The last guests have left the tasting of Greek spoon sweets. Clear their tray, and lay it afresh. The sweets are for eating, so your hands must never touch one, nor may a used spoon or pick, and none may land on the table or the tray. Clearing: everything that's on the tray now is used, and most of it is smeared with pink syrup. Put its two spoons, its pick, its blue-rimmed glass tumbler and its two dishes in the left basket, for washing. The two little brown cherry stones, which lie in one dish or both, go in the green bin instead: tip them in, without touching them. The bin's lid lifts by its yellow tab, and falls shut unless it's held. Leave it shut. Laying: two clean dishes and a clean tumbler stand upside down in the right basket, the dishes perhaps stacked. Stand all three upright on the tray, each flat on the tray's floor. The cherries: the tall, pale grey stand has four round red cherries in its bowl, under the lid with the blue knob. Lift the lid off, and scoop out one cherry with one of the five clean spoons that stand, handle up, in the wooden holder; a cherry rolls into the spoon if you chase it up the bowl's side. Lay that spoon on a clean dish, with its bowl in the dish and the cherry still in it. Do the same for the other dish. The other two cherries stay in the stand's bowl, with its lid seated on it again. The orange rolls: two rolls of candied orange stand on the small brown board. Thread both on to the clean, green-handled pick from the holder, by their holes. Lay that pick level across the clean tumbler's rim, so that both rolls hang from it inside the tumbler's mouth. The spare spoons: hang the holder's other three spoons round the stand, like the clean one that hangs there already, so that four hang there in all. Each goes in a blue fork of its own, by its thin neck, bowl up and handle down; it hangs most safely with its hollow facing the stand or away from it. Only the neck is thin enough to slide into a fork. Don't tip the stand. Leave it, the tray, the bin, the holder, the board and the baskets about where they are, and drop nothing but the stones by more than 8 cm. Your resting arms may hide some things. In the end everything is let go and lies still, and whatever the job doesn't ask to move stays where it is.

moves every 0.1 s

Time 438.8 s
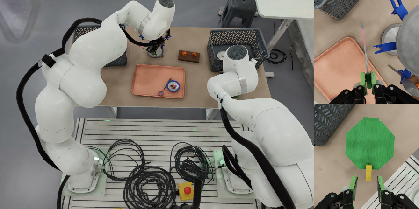C563 R593733396524595520565500424036e587637268 L492728446485598510558501581009e432641345

L443477518500512499492
L443477519501512499492
L442479518501512500492
L442483518500512500492
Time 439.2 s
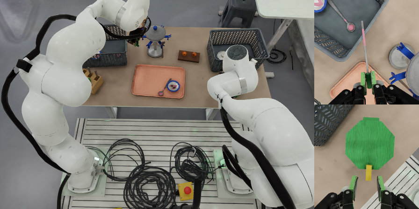C563 R593733396524595520565500424036e587637268 L471720453487598512570500571009e422636341

L442499519500513500492
L443513519500514500492
L449531516501513500492
L455538515501512499492
